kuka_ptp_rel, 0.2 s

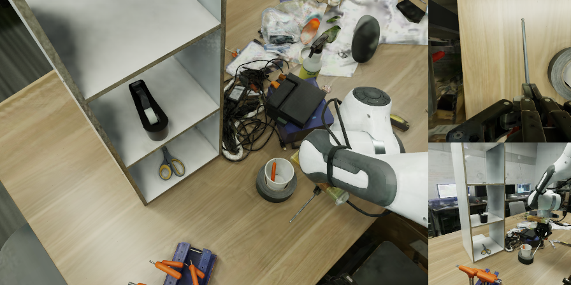R joints 20 12 -43 -135 20 132 53, 429 -161 229, -12 18 -98, 99 -1 -12, 5. Camera 361 236 1115, 35 -28 -89, -63 -78 -1

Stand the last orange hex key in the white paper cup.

PTP_REL {A1 2.82, A2 1.11, A3 -0.94, A4 2.78, A5 -9.75, A6 1.52, A7 11.19}
GRIP(0.0)
